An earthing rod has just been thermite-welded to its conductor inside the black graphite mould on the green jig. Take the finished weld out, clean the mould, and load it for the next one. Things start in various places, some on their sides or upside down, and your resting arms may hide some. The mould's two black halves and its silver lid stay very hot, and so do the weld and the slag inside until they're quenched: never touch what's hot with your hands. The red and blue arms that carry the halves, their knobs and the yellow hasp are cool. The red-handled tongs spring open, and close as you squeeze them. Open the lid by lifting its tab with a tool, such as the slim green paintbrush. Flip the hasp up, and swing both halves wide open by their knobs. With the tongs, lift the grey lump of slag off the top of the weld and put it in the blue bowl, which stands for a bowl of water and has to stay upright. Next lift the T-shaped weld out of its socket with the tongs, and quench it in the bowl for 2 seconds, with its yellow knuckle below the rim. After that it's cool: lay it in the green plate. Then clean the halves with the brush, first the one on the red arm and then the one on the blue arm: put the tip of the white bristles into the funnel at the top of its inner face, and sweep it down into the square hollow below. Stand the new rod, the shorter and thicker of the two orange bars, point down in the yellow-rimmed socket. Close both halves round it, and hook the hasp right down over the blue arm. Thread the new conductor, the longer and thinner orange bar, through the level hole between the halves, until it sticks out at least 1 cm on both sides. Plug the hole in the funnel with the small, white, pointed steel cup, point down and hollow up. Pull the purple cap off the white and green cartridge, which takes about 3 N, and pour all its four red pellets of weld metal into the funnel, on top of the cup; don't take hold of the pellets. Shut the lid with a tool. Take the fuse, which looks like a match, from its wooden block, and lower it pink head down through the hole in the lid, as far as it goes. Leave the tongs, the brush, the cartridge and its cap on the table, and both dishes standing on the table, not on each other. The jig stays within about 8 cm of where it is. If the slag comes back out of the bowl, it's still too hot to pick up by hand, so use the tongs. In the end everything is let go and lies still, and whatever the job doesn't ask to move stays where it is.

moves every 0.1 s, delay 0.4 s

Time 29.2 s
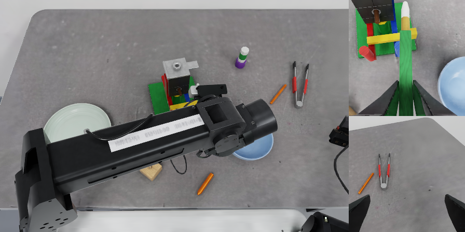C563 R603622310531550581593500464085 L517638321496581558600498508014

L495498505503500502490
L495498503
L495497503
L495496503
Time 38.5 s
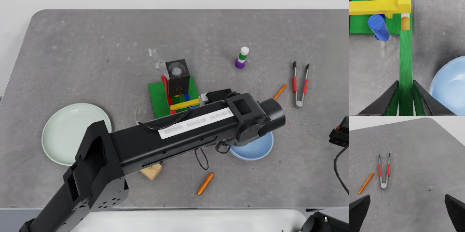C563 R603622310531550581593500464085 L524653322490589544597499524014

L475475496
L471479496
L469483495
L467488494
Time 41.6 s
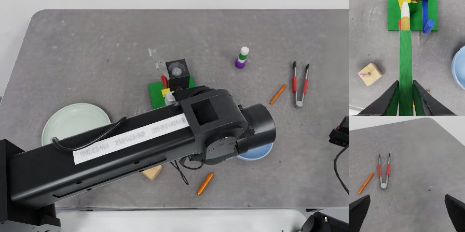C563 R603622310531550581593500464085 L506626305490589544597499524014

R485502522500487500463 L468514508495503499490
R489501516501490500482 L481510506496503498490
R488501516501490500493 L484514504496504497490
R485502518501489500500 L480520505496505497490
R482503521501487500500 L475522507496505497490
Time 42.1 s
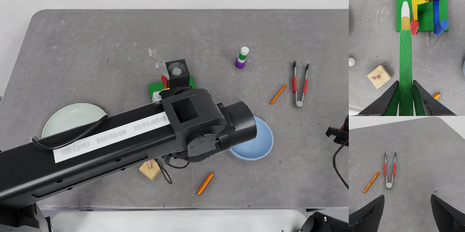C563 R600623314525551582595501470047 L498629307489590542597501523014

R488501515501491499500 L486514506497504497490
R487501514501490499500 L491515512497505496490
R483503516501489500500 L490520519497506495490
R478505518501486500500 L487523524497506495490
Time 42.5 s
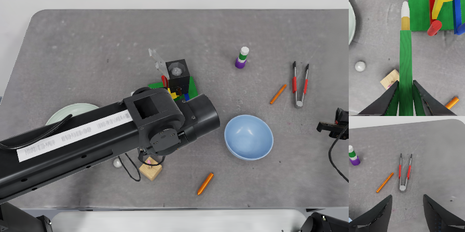C563 R595625321513552585599501484035 L488636308491592538598501520014

R485502512501490500500 L495514516498506496490
R485502511501491500500 L497512518499507495490
R481503513501489500500 L493515524500507495490
R477505516501487500500 L490518530500507495490
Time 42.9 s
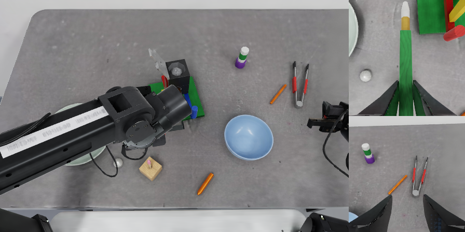C563 R590626326502552586600501497035 L481643314495594535599500516014

R483503511502490500500 L496511522501506495490
R482503510502490500500 L495511521502507495490
R478504511502489500500 L489513524503508495490
R475506512501487501500 L484514529504508495490
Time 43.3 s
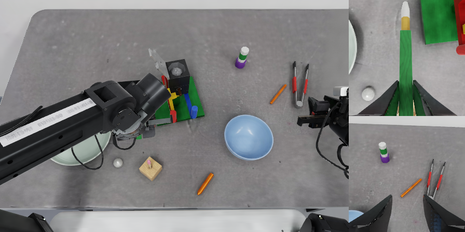C563 R583628331490552585599502510035 L476649322499594533599497511014

R483503508501491500500 L492508522503506495490
R481503507502490500500 L492507520504507496490
R477505507502488500500 L485509522506508496490
R473507508501486501500 L478511526507508497490
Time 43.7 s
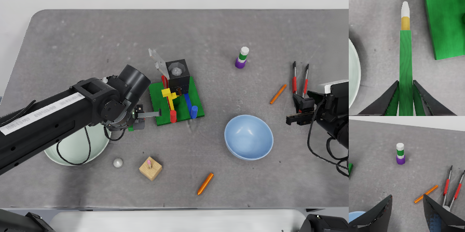C563 R575631335479551583597502524035 L470655330504594535600494505014

R481504506501490501500 L487505520506507497490
R480504504502491500500 L490503522507508497490
R476505504502489500500 L485505525507508497490
R472508504502487501500 L479506530508508498490
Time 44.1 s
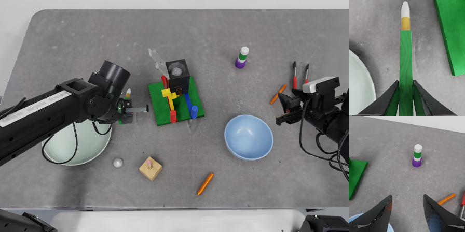C563 R568633338467550580593502537035 L462660337508592538600492499014

R480505503502490501500 L488502522507507498490
R480504502502490501500 L491501524507507498490
R476506501502489501500 L489502530508507498490
R471509500502487501500 L484502536509507499490
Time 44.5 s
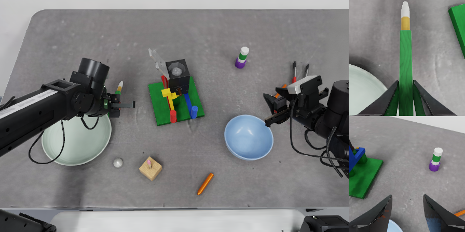C563 R559636340457550575587502549035 L453663345511590543599492492014

R479505500502490501500 L491497529508506498490
R479505498502490501500 L494496529507507498490
R475507497502488501500 L491498534507507499490
R471510495501486501500 L487499539509506499490
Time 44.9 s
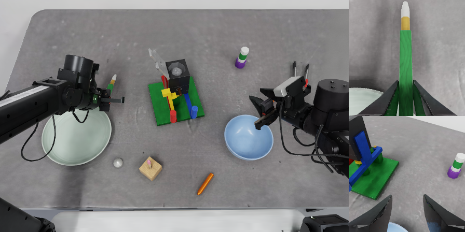C563 R551639340447548569580503560035 L446666353512587547599494487014

R480505497501490501500 L492498528507505499490
R479506494502490501500 L492499527507506499490
R473508492502487502500 L488503531508506500490
R470510490502486502500 L484504532508505500490
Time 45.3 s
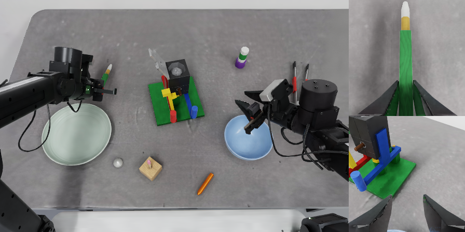C563 R542642339437547562571503570035 L440667363513584552598496482014

R469511488502485502500 L492505522506504499490
R468512486503484502500 L502506513505504498490
R473510487502486502500 L505507508504504498490
R485504493502492501500 L504508506503503498490
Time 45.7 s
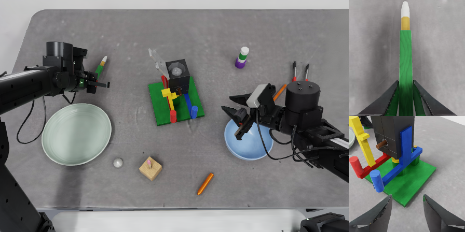C563 R533646337428546553560503580035 L434670372513582556598499478014

R495500498501497501500 L505510505503503497490
L505506504503503497490
L505501504503503498490
L504499504502503498523
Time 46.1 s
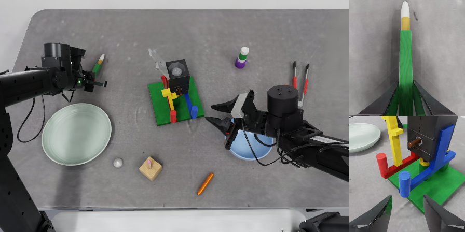C563 R523650333420544540546502589035 L431674376513581558597501477014

L504499503502502498523
L504498503502502498518
L504498503502502497500
L504498503502502498500
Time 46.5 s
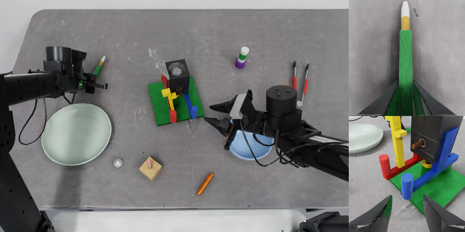C563 R522650333419543540545502589035 L431676376513580558597501477016

L504498503502502498500
L504498503502502498500
L503485498502502498500
L502472493502502498500
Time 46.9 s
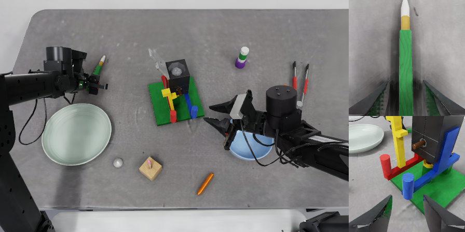C563 R522650332419543539544502590035 L431676376513580558597501476035

L508465487502503498500
L514468482502504498500
L515481485500504498500
L522488485501505498500
L528492482502505499500
L533490481503505499500
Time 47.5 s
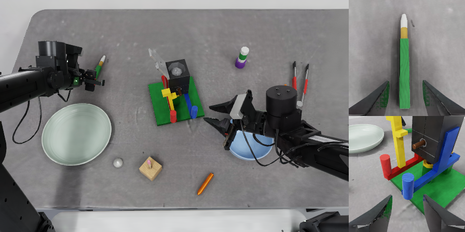C563 R522650332419543539544502590035 L432666373514578561597502476035

L531488482504505498500
L529489480505505498500
L529490480505505498500
L529490479505505498500
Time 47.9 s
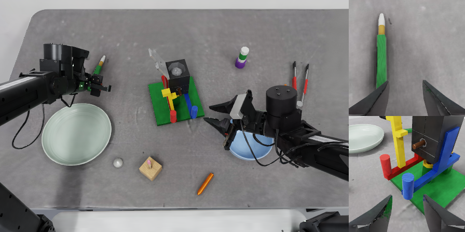C563 R522650332419543539544502590035 L441662366517578560595502470035

L528490478505505497500
L527491477505505497500
L528491478505505497500
L530490478506505497500
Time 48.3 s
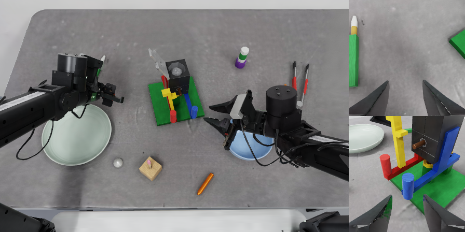C563 R522650332419543539544502590035 L452659357522576562593503464035

L529490480505505496500
L531489482505505496500
L533489483505506496500
L533490483506506495500
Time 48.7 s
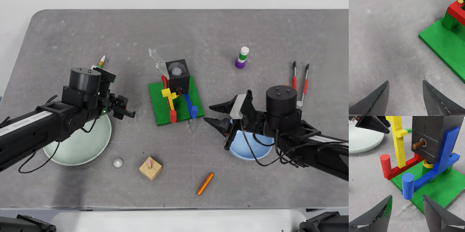C563 R522650332419543539544502590035 L462657348527572564591504458035

L532490483505505495500
L533488484505505495500
L531488485505505494500
L520491491504503495500
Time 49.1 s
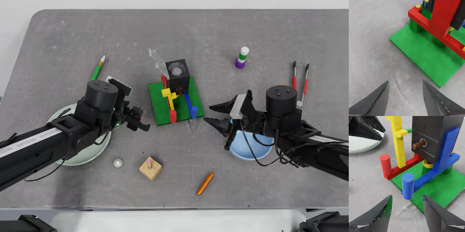C563 R522650332419543539544502590035 L473654340534568565587504451035

L516492492503503496500
L515492492503503496500
L516492491502503496500
L513493493502502496500
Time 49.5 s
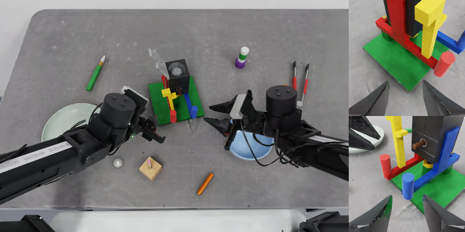C563 R522650332419543539544502590035 L485652333541564566584503445035

L511493494502502496500
L510493495502502497500
L509494496502502497500
L509494496501502497500
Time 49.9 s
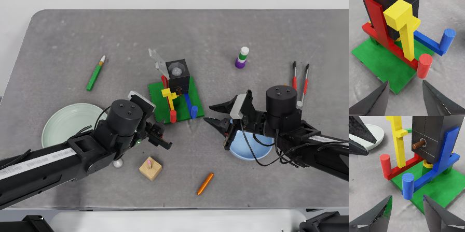C563 R522650332419543539544502590035 L489651330544561565582502443035

L509494496501502497500
L508494496501501497500
L506494499502501497500
L504495500502501497500
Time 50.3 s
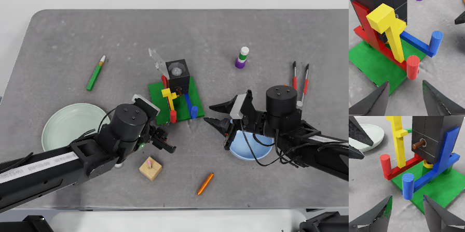C563 R522650332419543539544502590035 L492650328546560565581502441035

L503495501
L503496500
L503496500
L503496500
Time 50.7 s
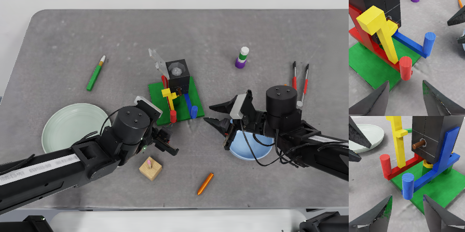C563 R522650332419543539544502590035 L494649327548559565580501440035

L503496500
L503496500
L502497500
L502498500
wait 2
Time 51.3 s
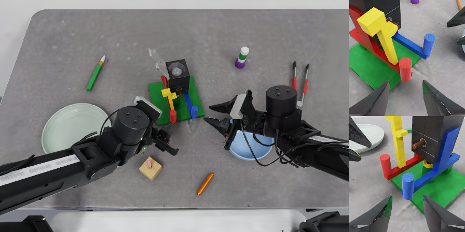C563 R522650332419543539544502590035 L494649327548558566580501440035

R493503503 L504504505
R487506507 L508508510
R484507509 L510509514
R485506511 L511507516
R484507511501501500500 L511507515
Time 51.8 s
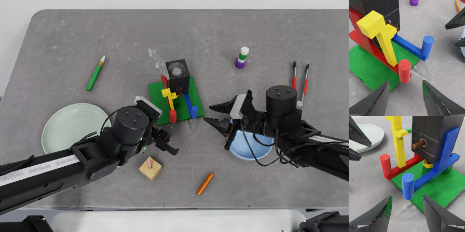C563 R522650333418543539544502590035 L495649327549558565580500440035

R484507511 L511507515
R491504507 L507503510
R497501504 L503500505
R500500502500502500475 L502498502500500500474
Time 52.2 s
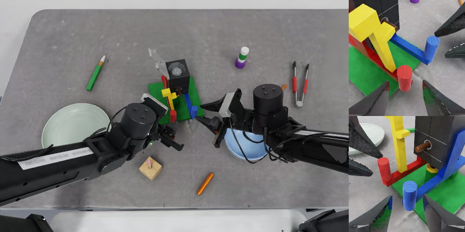C563 R516653335418543538543502590035 L498653331549558565580500440035

R500501501500502500475 L501498502500500500474
R500501501500501500486 L500500501500500500485
R501501501500501499493 L501500500500500500493
R501501501500501499493 L501500500500500500493
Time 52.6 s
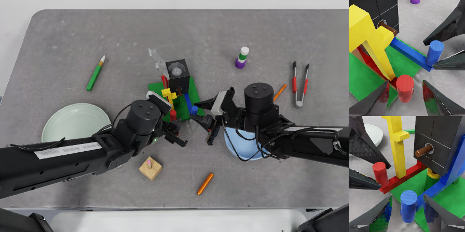C563 R512654337418542539543501590030 L500655334549558565580500440030

R501501501500501499493 L501500500500500500493
R512501505499500499490 L488500499500501500490
R524501509499499500490 L476501498500503500490
R531501515499498500490 L467501500
R532501518 L466501503500502501490
R530501522499500499490 L466501507500502501490
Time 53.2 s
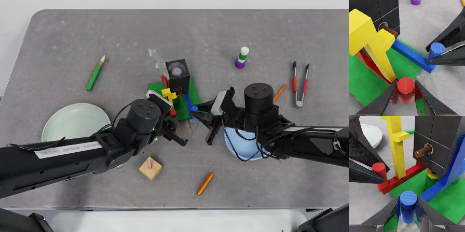C563 R513654337418542538543501590017 L499655335549557565580500440017

R530501526499501499490 L466501510499502501490
R529502530499502499490 L465501514
R529502534500503498490 L464501517500499501490
R526502537500504497490 L464501521
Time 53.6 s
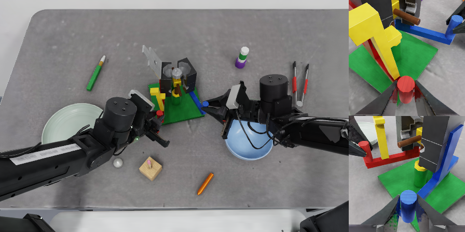C563 R520654341415541533537501593017 L490655334553557563577500436017

R523503539500504496490 L463502525500497502490
R519503539500503496490 L465502529500497502490
R515503538500501497490 L466501532500496503490
R512503536 L469501534500496503490
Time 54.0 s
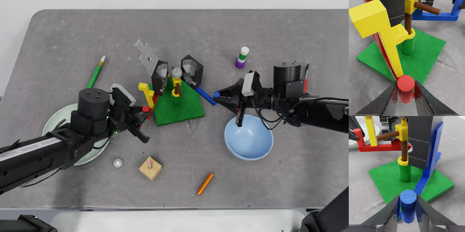C563 R529654350412539527531503595017 L480654338559556558571499430017

R509503535499501498490 L472501534500496503490
R506503523499501497490 L480500525500496502490
R503503520 L486501522500497502490
R502503521498501498490 L488501522
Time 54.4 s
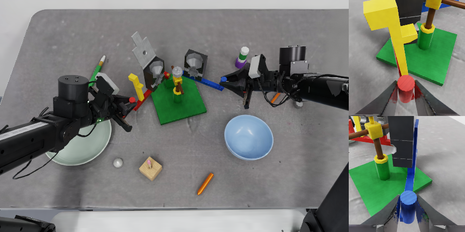C563 R535654363412540527530502595017 L470655346561556556568499427017

R501504522 L488500523500497501490
R500504515 L491500516
R499504512499501498490 L493500514500498500490
R498504511 L494500514
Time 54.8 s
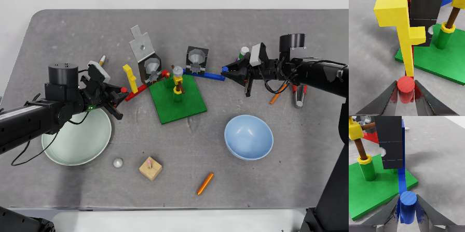C563 R536654372412541526528501596017 L464655354560557556568500427017

R498504511 L495500514
R498504507 L496500510
R498504507 L497500509499499501490
R497504509498501498490 L497500511
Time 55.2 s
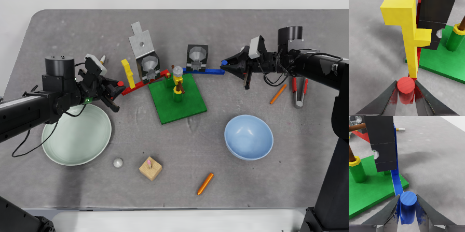C563 R536654377412540525527501596017 L462655359561557555567500426017

R496504510 L497500512
R496504509 L498500510
R497504505 L498500507
R498504503 L499500506
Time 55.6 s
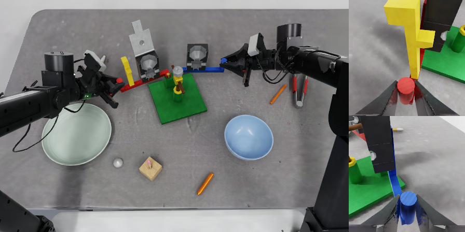C563 R536654379412541524527501596017 L461655361560558555567500426017

R498504502 L499500506
R498504502 L499500506
R498504502498501499518 L499500506500498499518
R498504502499501499518 L499500505500498499518
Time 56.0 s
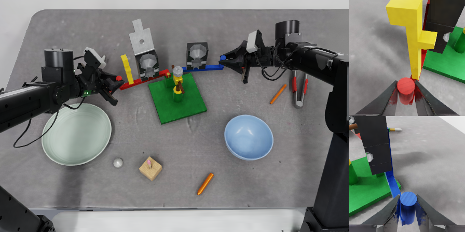C563 R535654381412541524527501596017 L461655363561558555567500426017

R498504501499500499513 L499500504500498500513
R499505500
R499506499
R499506498
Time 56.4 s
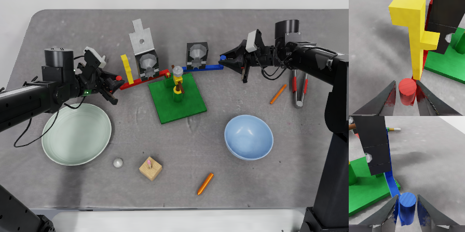C563 R535654382412541525527500596026 L461655364560558555568500426026

R499506498
R499506499
R499506498
R499506499
